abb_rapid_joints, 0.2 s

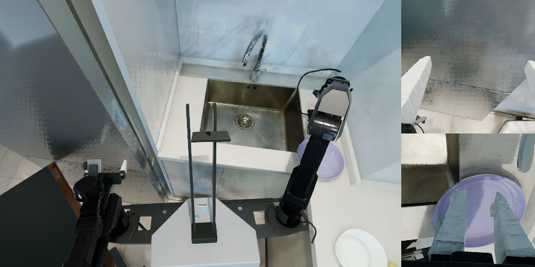R joints -34 93 -81 51 4 -21, 287 -504 107, 4 -21 -98, -19 -96 20, 28. L joints 3 1 -1 -1 -2 1, 145 335 140, 93 3 -36, 1 -100 -5, 101. Camera -176 23 904, 49 -3 -87, -5 -100 1
T_ROB_R: MoveAbsJ [-34.0,93.4,-81.1,50.6,3.7,-20.7], vmax, fine, tool0;
T_ROB_R: g_MoveTo 28.1;
T_ROB_L: MoveAbsJ [3.4,1.2,-0.6,-1.4,-1.8,1.2], vmax, fine, tool0;
T_ROB_L: g_MoveTo 101.0;

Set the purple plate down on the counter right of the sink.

T_ROB_R: MoveAbsJ [-25.1,81.0,-66.0,46.8,-3.8,-15.1], vmax, fine, tool0;
T_ROB_R: g_MoveTo 27.6;
